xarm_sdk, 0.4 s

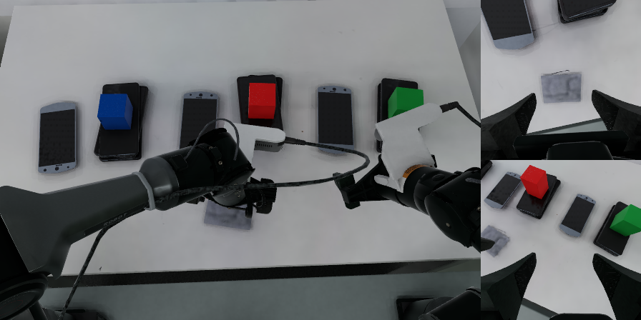R 229 -199 115, 52 20 -83, 37 -93 1, 93. L 205 18 60, 10 -2 -99, -17 -99 1, 93. Camera -13 11 728, 40 -2 -92, -2 -100 1
right.set_servo_cartesian([229.5, -198.8, 115.1, 179.6, -34.2, 21.8])
right.set_gripper_position(841)
left.set_servo_cartesian([205.2, 18.3, 60.3, 179.7, -5.9, -9.8])
left.set_gripper_position(840)

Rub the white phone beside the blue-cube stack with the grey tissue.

right.set_gripper_position(850)
left.set_servo_cartesian([210.8, 21.6, 31.7, 179.8, -4.2, -10.3])
left.set_gripper_position(848)
